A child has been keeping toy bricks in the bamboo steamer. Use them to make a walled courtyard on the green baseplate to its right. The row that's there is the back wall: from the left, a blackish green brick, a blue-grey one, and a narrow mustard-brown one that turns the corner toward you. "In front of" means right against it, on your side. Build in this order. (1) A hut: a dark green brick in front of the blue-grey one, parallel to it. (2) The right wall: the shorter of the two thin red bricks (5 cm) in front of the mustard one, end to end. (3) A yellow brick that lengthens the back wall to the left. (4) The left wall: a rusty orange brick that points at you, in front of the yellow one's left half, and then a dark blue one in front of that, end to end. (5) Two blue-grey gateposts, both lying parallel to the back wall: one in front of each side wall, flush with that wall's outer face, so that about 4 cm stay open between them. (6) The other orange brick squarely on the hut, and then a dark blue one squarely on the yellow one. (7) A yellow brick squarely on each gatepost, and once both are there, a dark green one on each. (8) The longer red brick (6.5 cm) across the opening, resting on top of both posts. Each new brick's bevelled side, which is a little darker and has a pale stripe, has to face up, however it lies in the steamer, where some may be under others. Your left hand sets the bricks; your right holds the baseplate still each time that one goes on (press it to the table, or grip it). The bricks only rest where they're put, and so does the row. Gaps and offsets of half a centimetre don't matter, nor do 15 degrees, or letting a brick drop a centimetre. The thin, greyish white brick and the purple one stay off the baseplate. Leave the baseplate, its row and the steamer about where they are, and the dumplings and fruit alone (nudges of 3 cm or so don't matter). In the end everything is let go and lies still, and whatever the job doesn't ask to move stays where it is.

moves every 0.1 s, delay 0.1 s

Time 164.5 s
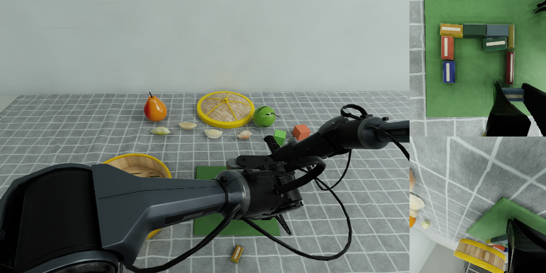C542 R538623350439579509530534411000 L526620321501595532600500498031

L495511505
L496510505
L497509504
L497508503
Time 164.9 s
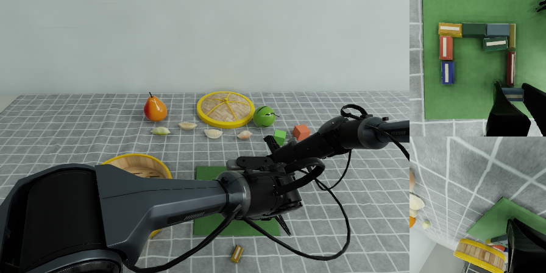C542 R538623350439579509530534411000 L526621322500595532600500498031

L497508502
L497507503
L498506502
L499504501
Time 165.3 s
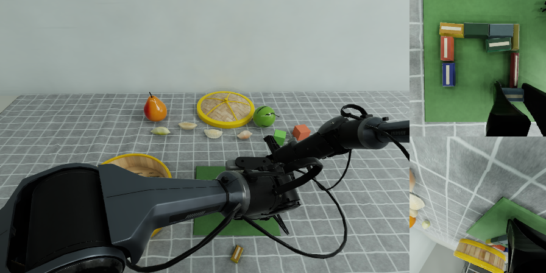C542 R538623350439579509530534411000 L525622322499595532600501499031

hold
hold
hold
hold
L500499501501500499514
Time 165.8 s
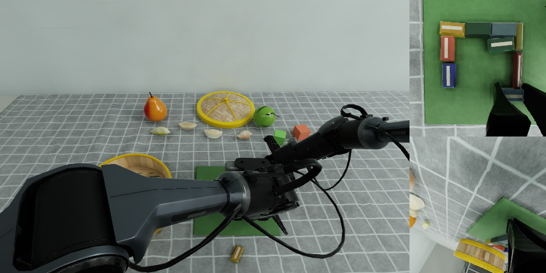C542 R538623350439579509530534411000 L525623323499595531600502499031

L500499500501500499508
hold
L498500499
L498501498
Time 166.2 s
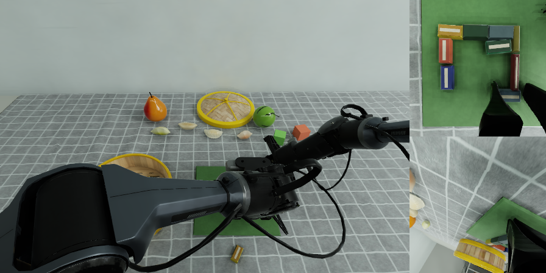C542 R538623350439579509530534411000 L526623323500595533600501498039

L498500499
hold
hold
hold
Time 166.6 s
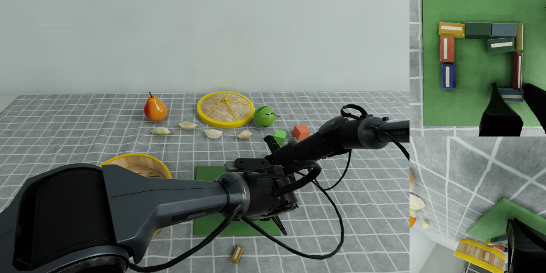C542 R538623350439579509530534411000 L525624323499595532600501499039

L496485499500497499500
L492472498499494499500
L479461498499487497500
L468456498498480496500
L460464499498477495500
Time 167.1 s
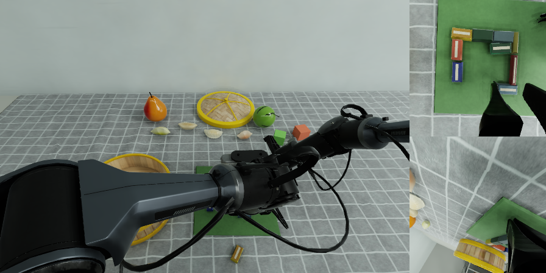C542 R538623350439579509530534411000 L523615323500594533600498505039

L454476500498477496500
L458487499498481498500
L458493498497482499500
L456495498497481499500
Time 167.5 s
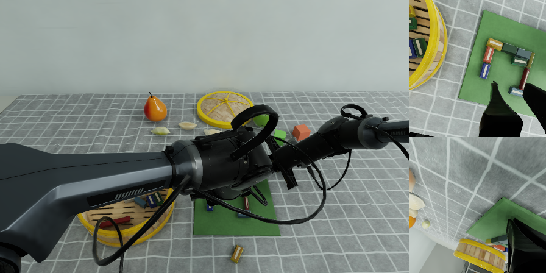C542 R538623350439579509530534411000 L510605324498594533596492528039

L459497498497482500500
L458499498497482500500
L456501498497481501500
L459501498497482501500
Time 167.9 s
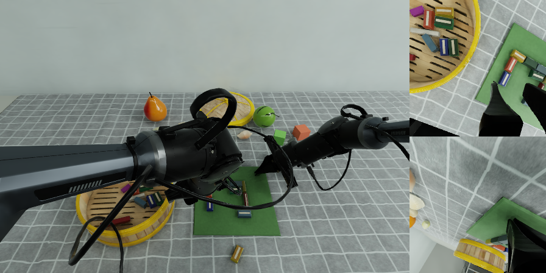C542 R538623350439579509530534411000 L497603324494595531589491546039

L458502498497481501500
L456503498496481501500
L459503497496483502500
L459505497496482503500
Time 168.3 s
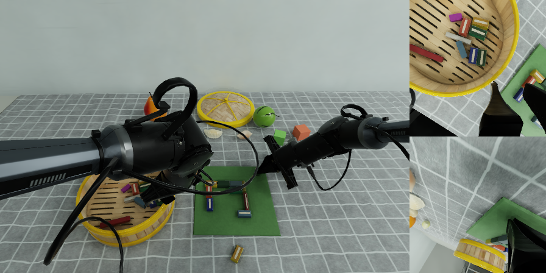C542 R538623350439579509530534411000 L483604325488595528578491562039

L462505497496483503500
L464506497496484503500
L473504496496488502500
L478506496496490502500
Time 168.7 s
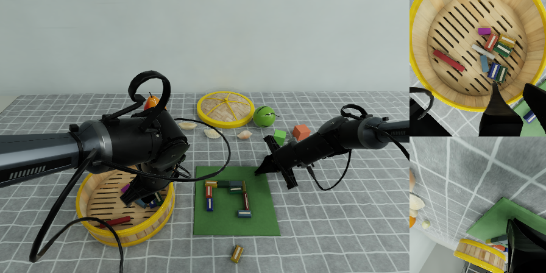C542 R538623350439579509530534411000 L472605326482595524566494575039

L482508496497491502500
L484509496497491502500
L486508496497493502500
L488507497498494501500
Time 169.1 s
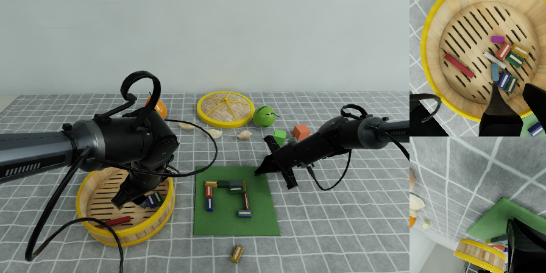C542 R538623350439579509530534411000 L466606325479596521559496581039

L489507497498495501500
L490507498498495501500
L491506499498495501500
L493505499498496501500
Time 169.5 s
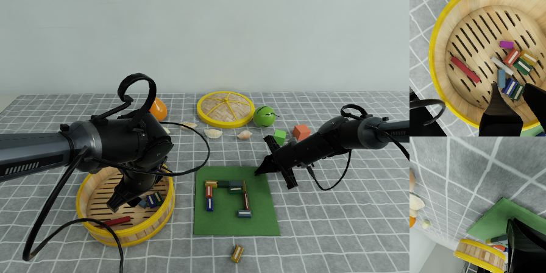C542 R538623350439579509530534411000 L463608325477596519555497584039

L495505499498497501500
L497505498
L498505498
L499505498
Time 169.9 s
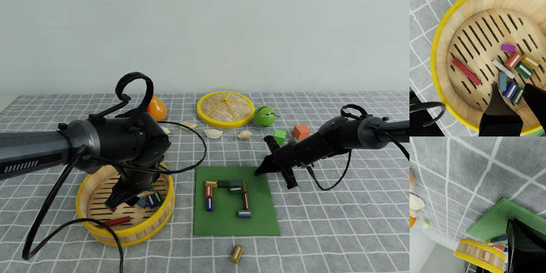C542 R538623350439579509530534411000 L462608325476595518553497585039

L499504498
L499504498
L499504498
L499503498
L499502499
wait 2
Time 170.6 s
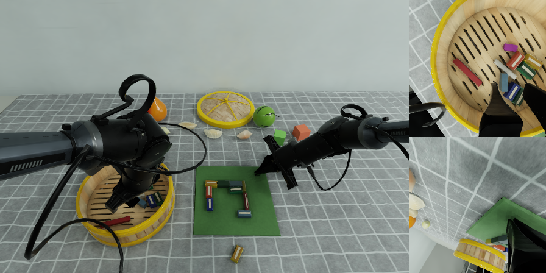C542 R538623350439579509530534411000 L462609325476596517552498585039

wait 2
L499503499500500501495
L498507499500500501495
L497513500500500501494
L496518502
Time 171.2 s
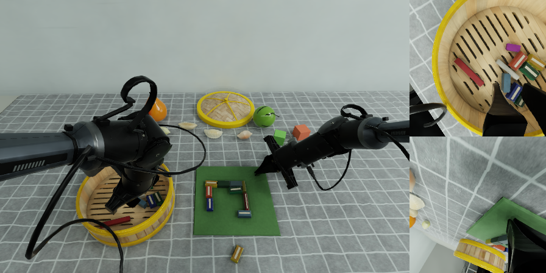C542 R538623350439579509530534411000 L461610324475596515551500586034

L497518505
L498517506
L499513506
L500510505
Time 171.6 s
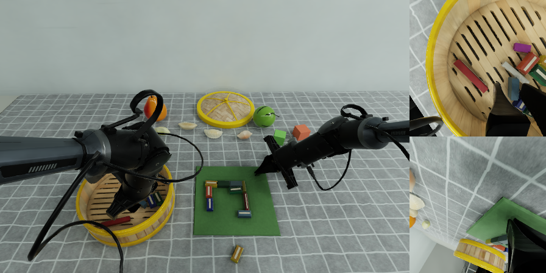C542 R538623350439579509530534411000 L460616324474596514551501586031

L499505503
L499503501
L498500499
L498497499
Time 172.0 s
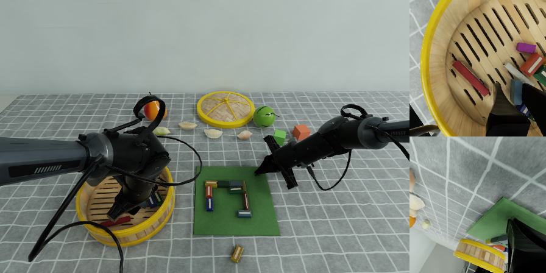C542 R538623350439579509530534411000 L459618324474596514551501586031

L498495498
L498493497502501499500
L496494495
L495495494
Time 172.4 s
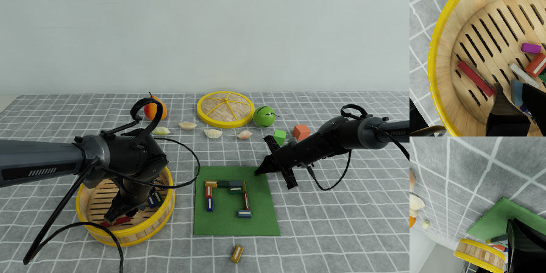C542 R538623350439579509530534411000 L458618323474595514551502586031

L497492496501506498500
L499489499500511498500
L502489501498518497500
L502492501497522497500
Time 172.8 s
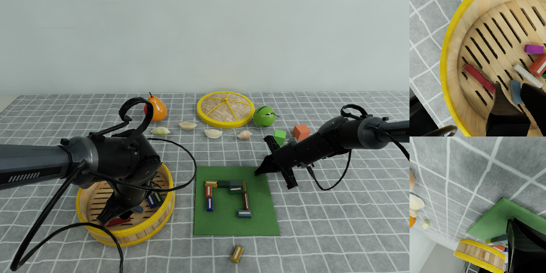C542 R538623350439579509530534411000 L457616321475596514556502583031

L502494501496524497500
L503495502497525497500
L504495503497525496500
L504494503498525496500
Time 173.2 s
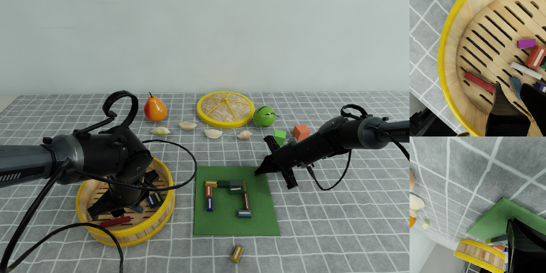C542 R538623350439579509530534411000 L456615321480597513575507566031

L504494503498525496500
L504494503499525496500
L504494503499526496500
L505494503500526496500
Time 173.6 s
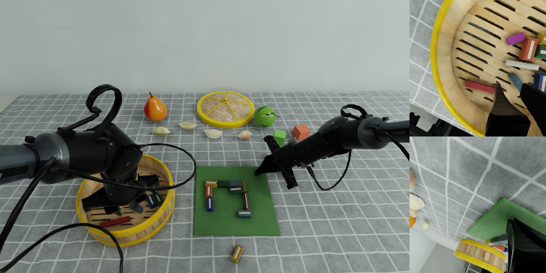C542 R538623350439579509530534411000 L457614320486598512589508544031

L505494503500526496500
R500502499 L505494503501525496500
L504494503501525496500
L505494504502525496500
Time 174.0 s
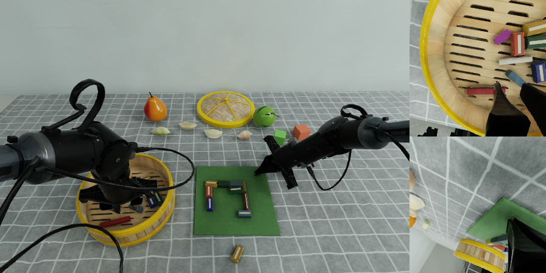C542 R538623350439579509530534411000 L457613320492599511598506518031

L505493504502525496500
L505493504503525496500
L505493504503525496500
L505494504504526496500
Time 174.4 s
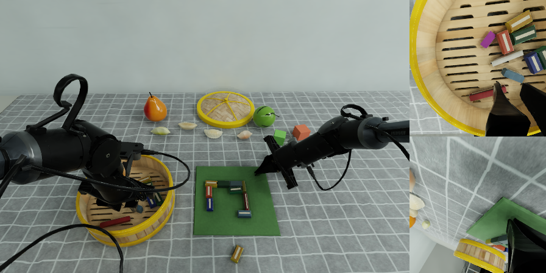C542 R538623350439579509530534411000 L458613320498599510600503491031

L506494504504525496500
L506493504504525496500
L506493505505525497500
L505493505505525497500
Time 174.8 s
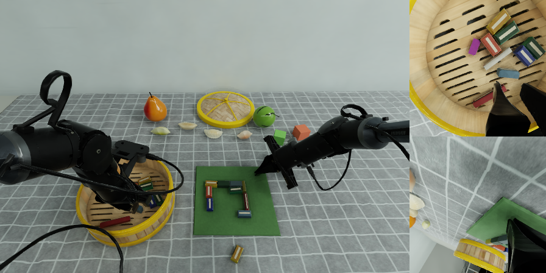C542 R538623350439579509530534411000 L459612320504599510594500465031

R501502499 L504494505505517497500
L503494504505509497500
L503495504504503498500
L503495505504501498500
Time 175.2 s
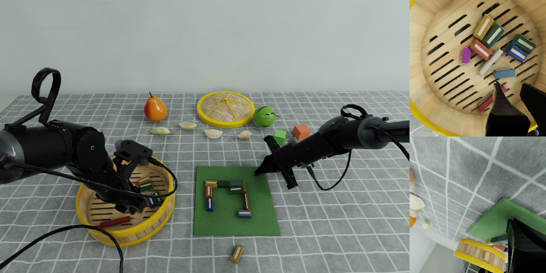C542 R538623350439579509530534411000 L459612320507599509586498449031

L503495505504501498500
L503495505504501498500
L502496504503501499500
L501498502
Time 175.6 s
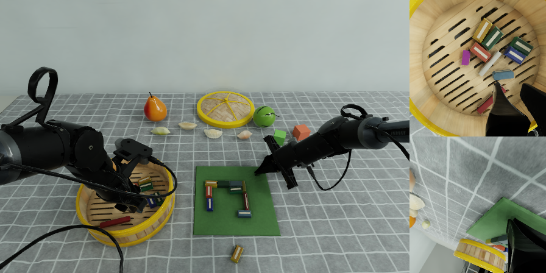C542 R538623350439579509530534411000 L460611320509599511586499448031

hold
hold
hold
hold
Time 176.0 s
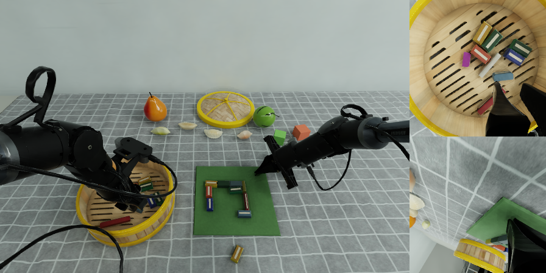C542 R538623350439579509530534411000 L460610321509599512585499448031

hold
L500501501495497503509
L501502502490495505509
L501502503486493507505
L501504502483493509500
L501504500482493510500
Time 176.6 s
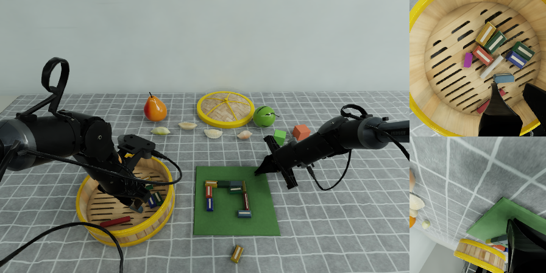C542 R538623350439579509530534411000 L460611323505600505588498453039

L501504500482492510500
L500505499487495508500
L499506498493497505500
L499509497496499503500
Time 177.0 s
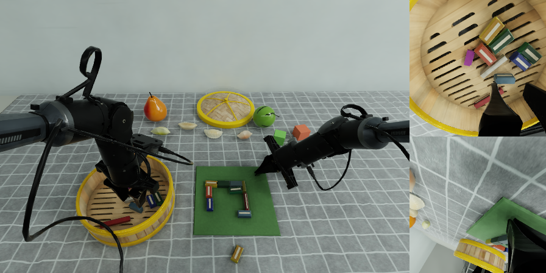C542 R538623350439579509530534411000 L461612323497599490591499459039

L500511497497500502500
L500510497498500502500
L499512497
L500512498
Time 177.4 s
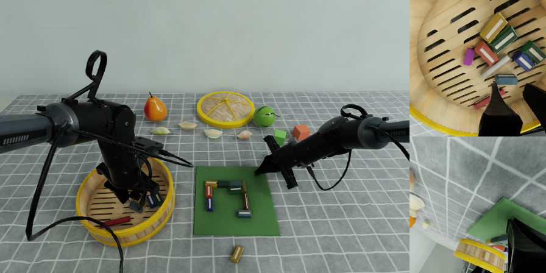C542 R538623350439579509530534411000 L461614323496599488592499460039

L499513498
L499514498
L499514497
L500512498
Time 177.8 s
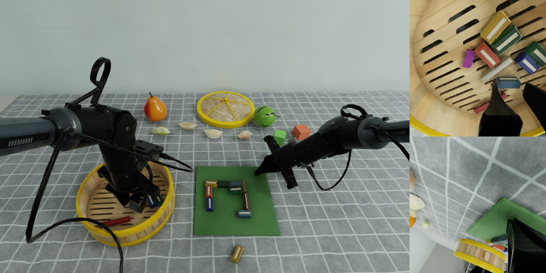C542 R538623350439579509530534411000 L460616323496599489592499460039

L500509498
L500506498
L500505498
L499505497
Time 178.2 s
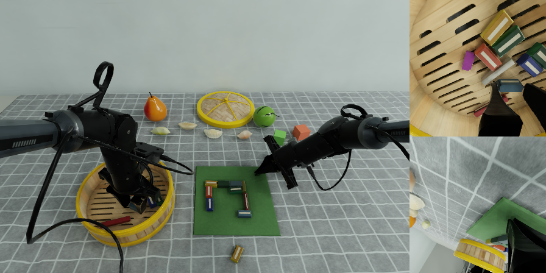C542 R538623350439579509530534411000 L460618323496599489592499460039

L499504498
L499503499
hold
hold
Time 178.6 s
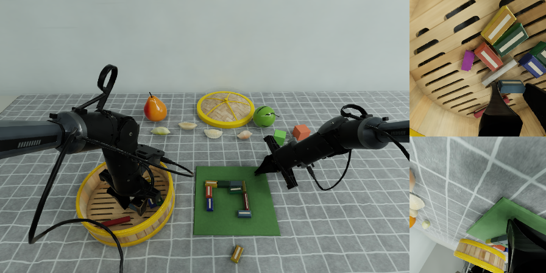C542 R538623350439579509530534411000 L460619322495599487592500460039

hold
L500500500500500500495
L500500499500500500495
L500500500500500500490
L500500500500500500490
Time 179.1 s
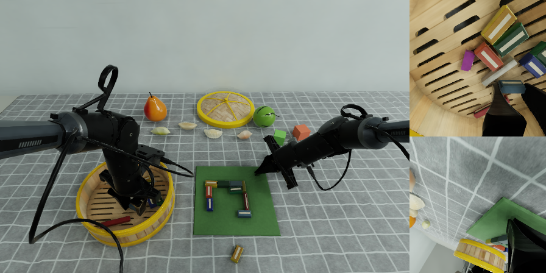C542 R538623350439579509530534411000 L460619322495599487592500460034

L500499500500500500490
L500499500500500500490
L500500500500500500495
L500500500500500500495
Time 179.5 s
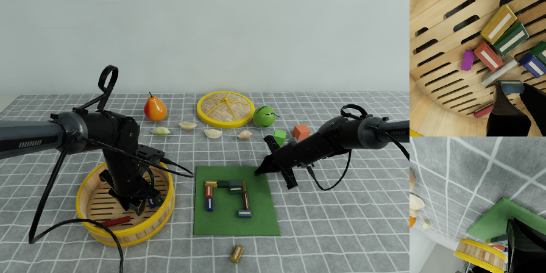C542 R538623350439579509530534411000 L460619322495599487592500460030

L500499500500500500495
L500499500500500500505
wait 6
L502489501502500498500
L503478501504499497500
L505472500510498492500
L507470499515498488500
